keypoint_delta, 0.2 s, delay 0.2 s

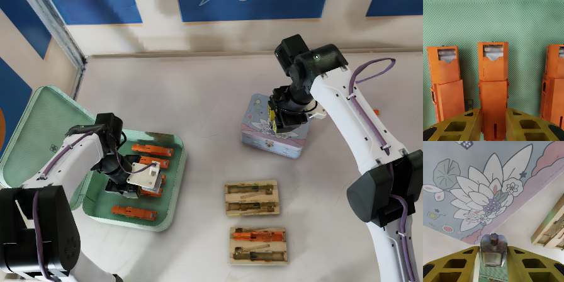R 92 721 413, -31 95 3, 21 10 -97, 19. L -272 814 287, 20 97 -10, -19 -6 -98, 18. Camera 856, -8 89 46, 100 10 0

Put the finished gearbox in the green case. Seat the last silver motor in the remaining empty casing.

R486517441507506471539507503 L500487501499504527494499501
